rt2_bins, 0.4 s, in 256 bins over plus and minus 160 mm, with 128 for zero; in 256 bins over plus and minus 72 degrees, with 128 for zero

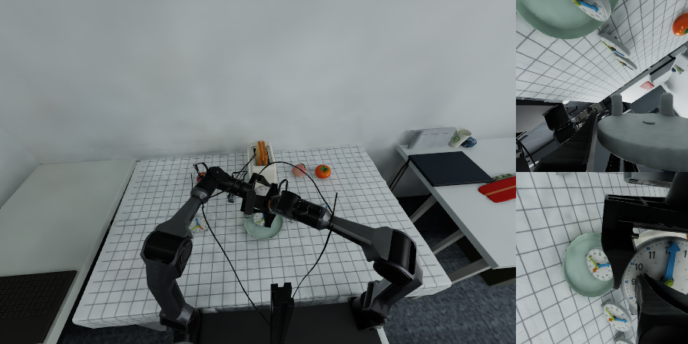R 307 18 236, 56 22 -80, 83 -25 50, 0. L 338 13 231, -1 -79 -61, 79 -38 48, 92. Camera -112 53 874, 67 -2 -74, -6 -100 -2

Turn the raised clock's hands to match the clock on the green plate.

0 135 116 131 128 128 128 255 128 128 128 128 128 128 56
